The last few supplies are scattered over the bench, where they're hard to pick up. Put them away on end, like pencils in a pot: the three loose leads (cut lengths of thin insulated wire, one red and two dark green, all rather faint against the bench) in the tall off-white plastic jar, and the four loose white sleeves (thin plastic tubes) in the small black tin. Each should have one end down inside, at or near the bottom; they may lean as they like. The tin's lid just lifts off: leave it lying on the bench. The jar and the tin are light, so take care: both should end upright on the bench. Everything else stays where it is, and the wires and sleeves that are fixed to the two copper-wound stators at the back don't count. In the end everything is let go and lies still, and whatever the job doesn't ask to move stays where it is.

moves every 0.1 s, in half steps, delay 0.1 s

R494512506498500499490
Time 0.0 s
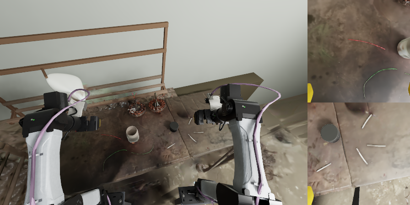C549 R568632339496589546600500508094 L422631330494588548600502509095

R485524514496498499490
R461562536490494499494
R443590557484492497500
R429616574478492495500
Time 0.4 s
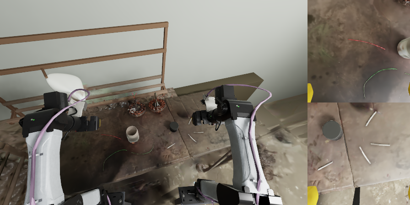C549 R562640342494591540599501513085 L422631330494588548600502509095

R427622586478494495500
R429620586481494494500
R429616586484494492500
R431614581484494492500
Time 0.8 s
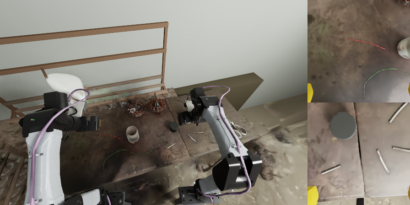C549 R551659352493596526598501520085 L422631330494588548600502509095

R436610574483494494500
R450586563489496496500
R461560554497498497500
R475528538
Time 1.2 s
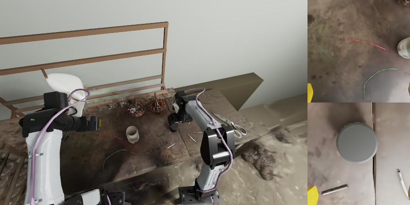C549 R541679361496599513597501525085 L422631330494588548600502509095

R485510527
R492498516
R496496513
R497496509
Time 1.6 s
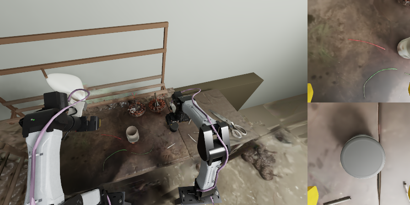C549 R538682364495599514597501525085 L422631330494588548600502509095

R497496508
R498498506
R498498506
R499500504
